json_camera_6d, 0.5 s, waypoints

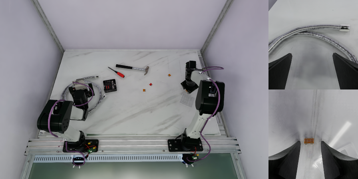R 374 2 1074, 37 28 88, 50 74 -45, 42. L -343 -8 1022, -27 -71 65, 96 -19 19, 84. Camera 945, 1 -50 -86
{"right": {"position": [0.374, 0.002, 1.074], "rotation": [0.782, -0.608, -0.136, 0.498, 0.742, -0.449], "gripper": 0.042}, "left": {"position": [-0.343, -0.008, 1.022], "rotation": [0.008, -0.679, -0.735, 0.963, -0.193, 0.189], "gripper": 0.084}}

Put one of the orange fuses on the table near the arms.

{"right": {"position": [0.376, -0.002, 1.076], "rotation": [0.774, -0.612, -0.162, 0.498, 0.746, -0.442], "gripper": 0.042}, "left": {"position": [-0.343, -0.009, 1.022], "rotation": [0.008, -0.678, -0.735, 0.963, -0.193, 0.189], "gripper": 0.084}}
